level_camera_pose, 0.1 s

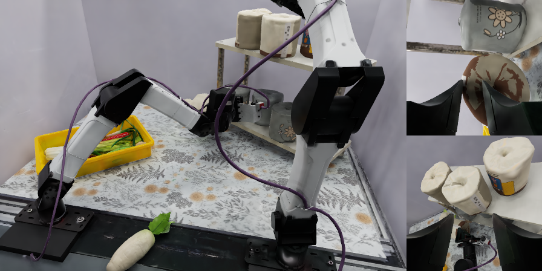R 233 92 789, 36 21 91, 82 39 -41, 62. L 72 427 934, 30 9 95, 12 98 -13, 32. Camera 597, 0 52 86, 100 0 0
R558523447536521591582539459062 L518607484530509595512598487032

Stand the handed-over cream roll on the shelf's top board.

L518607484530508595512598488000
